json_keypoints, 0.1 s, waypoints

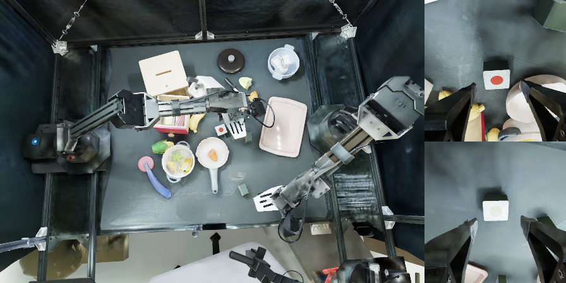R -223 -200 61, 0 1 -100, -20 98 1, 50. L 35 -55 47, -5 17 -98, -96 -28 0, 55. Camera -235 -3 981, 23 -1 -97, -6 -100 -1
{"right": {"points": [-222.3, -200.7, 181.0, -215.6, -234.6, 60.8, -229.8, -165.5, 61.2]}, "left": {"points": [40.4, -76.4, 165.1, -1.0, -65.8, 46.9, 70.6, -45.2, 47.2]}}

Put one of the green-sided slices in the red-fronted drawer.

{"right": {"points": [-222.9, -200.4, 180.5, -215.4, -235.4, 60.5, -230.0, -164.8, 60.6]}, "left": {"points": [40.4, -74.9, 142.9, -0.8, -63.5, 24.7, 70.6, -42.7, 25.3]}}
